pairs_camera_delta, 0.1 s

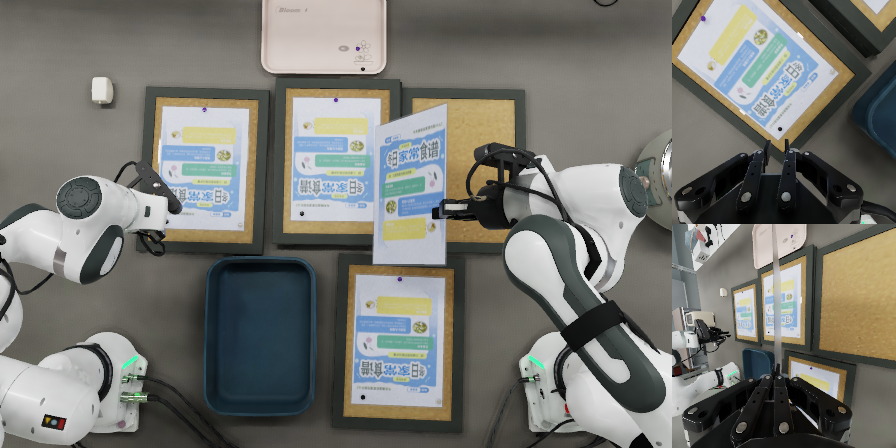R 189 -20 973, -56 6 82, 83 7 56, 2. L -407 -9 1177, -1 9 100, 64 76 -6, 26. Camera 1267, 0 -9 -100

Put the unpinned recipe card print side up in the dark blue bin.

R: position x=-39 y=+12 z=+5 rotation rx=-2.9 ry=+4.5 rz=+0.6 grip=-1 | L: position x=+2 y=-2 z=+0
